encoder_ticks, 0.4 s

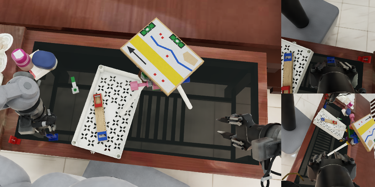R joints 5 16 -54 117 5 5 -52, 367 -136 316, 10 53 -84, 74 53 42, 34. L joints 76 -17 4 -104 45 -32 50, 144 372 61, -21 -12 -97, -50 86 0, 25. Camera 120 -5 1193, 26 12 -96, 43 -90 0
2108,2233,1434,3382,2101,2103,1460,34,2911,1856,2095,865,2554,1686,2612,25

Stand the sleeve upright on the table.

2108,2233,1434,3382,2101,2103,1460,34,2905,1835,2100,885,2570,1679,2611,0
